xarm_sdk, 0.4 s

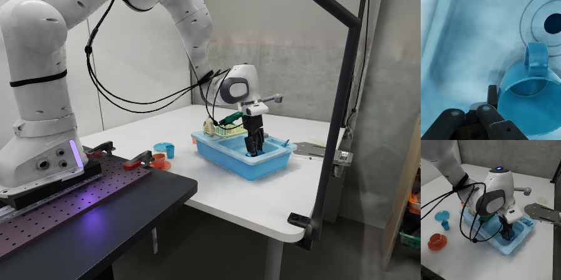R 549 -353 68, 1 -21 -98, 100 3 0, 58. Camera -314 -653 454, 81 48 -34, 51 -86 0
arm.set_servo_cartesian([548.9, -353.5, 67.5, 179.8, 12.1, 91.7])
arm.set_gripper_position(563)

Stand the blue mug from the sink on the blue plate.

arm.set_servo_cartesian([548.8, -354.1, 77.7, 179.9, 12.2, 91.7])
arm.set_gripper_position(174)
